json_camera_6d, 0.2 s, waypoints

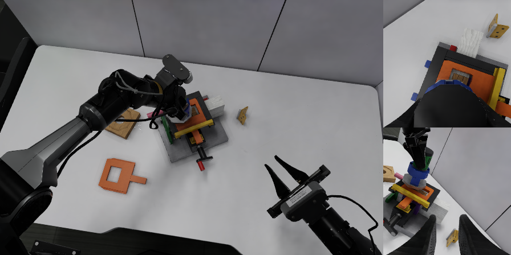R 176 81 621, -53 -69 50, 73 -67 -15, 19. L -37 -72 764, 38 1 92, 67 69 -29, 44. Camera 870, 0 -38 -92
{"right": {"position": [0.176, 0.081, 0.621], "rotation": [-0.442, -0.284, -0.851, 0.727, -0.670, -0.154], "gripper": 0.019}, "left": {"position": [-0.037, -0.072, 0.764], "rotation": [0.637, -0.728, -0.252, 0.670, 0.685, -0.286], "gripper": 0.044}}

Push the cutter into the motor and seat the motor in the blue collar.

{"right": {"position": [0.176, 0.081, 0.621], "rotation": [-0.441, -0.286, -0.851, 0.727, -0.669, -0.152], "gripper": 0.018}, "left": {"position": [-0.036, -0.069, 0.774], "rotation": [0.639, -0.730, -0.243, 0.672, 0.683, -0.286], "gripper": 0.000}}
